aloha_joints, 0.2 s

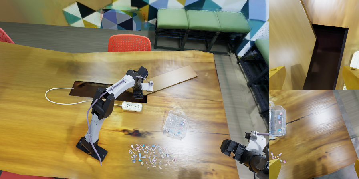R joints -13 78 99 -85 -6 -11, 276 -354 311, 46 1 -89, 0 -100 -1, 94. L joints -11 128 110 -59 5 52, 479 201 83, 22 -13 -97, -88 -45 -14, 72. Camera -1 6 968, 46 23 -86, 45 -89 0
[-0.199, 2.229, 1.925, -1.027, 0.090, 0.911, 0.77, -0.221, 1.353, 1.725, -1.479, -0.104, -0.188, 1.00]

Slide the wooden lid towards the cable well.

[-0.127, 2.239, 1.993, -1.084, 0.106, 0.988, 0.87, -0.221, 1.353, 1.725, -1.479, -0.104, -0.188, 1.00]
